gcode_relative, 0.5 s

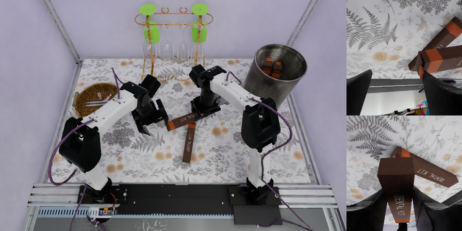R 320 -80 101, -1 -1 -100, -93 -38 1, 34. L 251 91 112, 8 -22 -97, 37 -90 23, 79. Camera -171 14 943, 50 1 -86, 1 -100 -1

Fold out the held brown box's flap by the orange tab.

T1 G91 G1 X0.4 Y0.3 Z0.0 A0.1 B-0.1 C0.0 S24.2
T2 G91 G1 X-6.4 Y11.4 Z-29.7 A2.7 B5.3 C1.7 S79.9
